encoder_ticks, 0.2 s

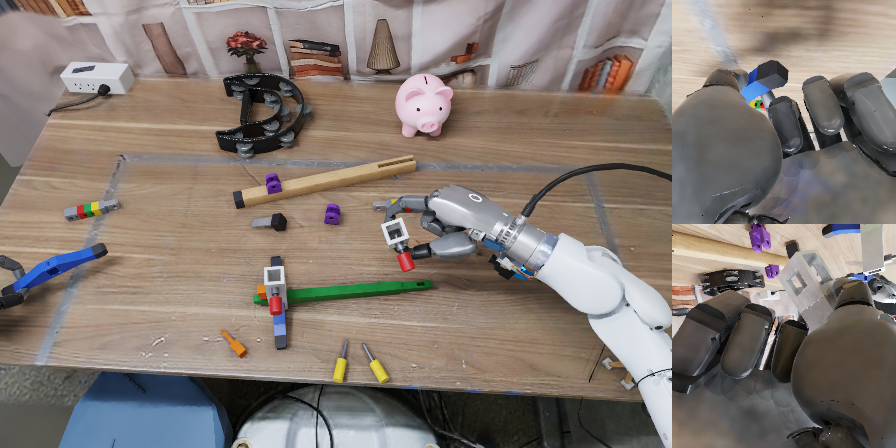R joints -49 -40 -14 -83 -16 49 21, 484 -87 160, -4 75 -66, -87 -35 -35, 31, tips -38 -145 234, -37 -186 234, -9 -140 134, 11 -142 126, 27 -153 114. L joints 94 53 -27 -84 11 -14 -8, 429 553 56, 29 -40 -87, 81 58 0, 18, tips -37 155 225, -38 181 226, -13 148 138, 9 151 137, 24 157 119. Camera 111 -3 786, 53 2 -85, 3 -100 0
1485,1590,1888,1098,1868,2606,2286,31,-38,-145,234,-37,-186,234,-9,-140,134,11,-142,126,27,-153,114,3122,2646,1744,1088,2172,1886,1956,18,-37,155,225,-38,181,226,-13,148,138,9,151,137,24,157,119

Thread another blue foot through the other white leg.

1488,1588,1887,1092,1871,2604,2291,0,-38,-145,234,-37,-186,234,-9,-140,134,11,-142,126,27,-153,114,3122,2648,1741,1088,2170,1882,1954,0,-37,154,225,-38,181,226,-13,148,138,9,151,137,24,157,119
